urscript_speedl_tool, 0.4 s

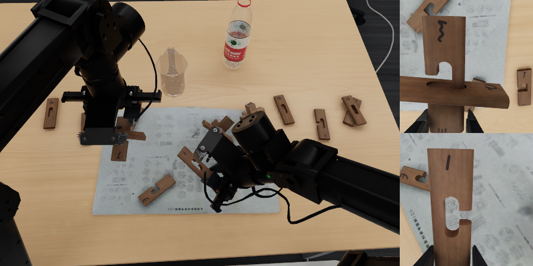R 42 620 224, -58 79 19, 49 16 85, 28. L -134 528 303, 7 100 -7, -100 7 4, 28. Camera 704, 3 88 47, 100 -3 0

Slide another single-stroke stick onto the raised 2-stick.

speedl(in_tool([0.157, -0.039, 0.012, 0.53, 1.15, -0.64]), a=5) # right
rq_move(255) # right
speedl(in_tool([0.000, 0.000, 0.000, 0.00, 0.00, 0.00]), a=5) # left
rq_move(254) # left
